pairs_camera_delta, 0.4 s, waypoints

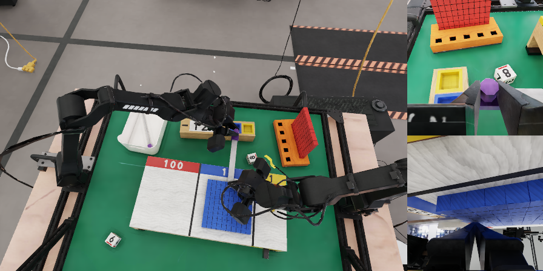R 85 149 723, -71 -7 70, -48 78 -41, 0. L 105 -13 800, 81 36 47, -14 89 -44, 16. Camera 824, 2 -45 -89

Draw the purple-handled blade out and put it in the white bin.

R: position x=+3 y=+4 z=+7 rotation rx=-0.2 ry=+1.1 rz=-0.6 | L: position x=-1 y=-22 z=-10 rotation rx=+0.6 ry=-0.5 rz=+0.3 grip=-16
